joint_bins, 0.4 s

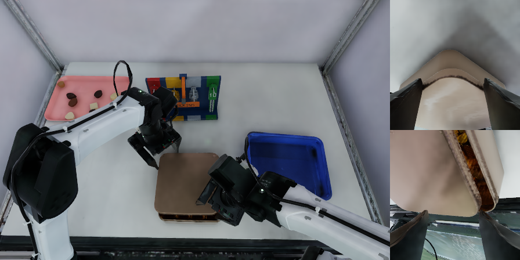R joints 49 76 46 -38 -3 81, 153 -63 95, 21 31 -93, -46 -80 -38, 59. L joints -32 120 93 -64 1 -75, 311 77 68, -2 0 -100, 69 -72 -1, 76. Camera 27 -23 737, 49 1 -87, 1 -100 0

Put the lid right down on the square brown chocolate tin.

128 125 121 115 131 129 163 130 126 127 135 119 129 180
